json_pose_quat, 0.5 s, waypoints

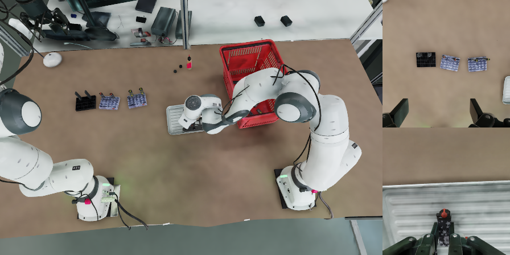R 374 -1 24, 21 3 -98, -8 100 1, 19. L 556 552 531, -1 -1 -100, 10 -99 1, 88. Camera -175 15 1166, 41 -1 -91, -5 -100 -1
{"right": {"position": [0.374, -0.001, 0.024], "rotation": [0.107, -0.039, 0.993, 0.011], "gripper": 0.019}, "left": {"position": [0.556, 0.552, 0.531], "rotation": [0.006, 0.999, 0.052, -0.005], "gripper": 0.088}}

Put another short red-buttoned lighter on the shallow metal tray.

{"right": {"position": [0.374, 0.001, 0.023], "rotation": [0.110, -0.041, 0.993, 0.012], "gripper": 0.000}}
